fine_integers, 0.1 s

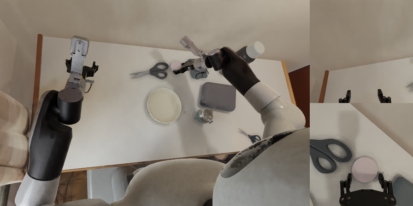R 548 -254 23, 27 22 -94, 64 -77 0, 69. L 465 235 184, 80 -9 -59, -14 -99 -3, 69. Camera 148 198 850, 22 -32 -92, -8 -95 31
54833,-25379,2283,-28059,-10124,-4979,6913,46460,23545,18375,27647,-2213,14037,6940

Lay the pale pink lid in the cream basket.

55652,-24522,1805,-28054,-10139,-4907,6940,46460,23546,18375,27647,-2213,14037,6940
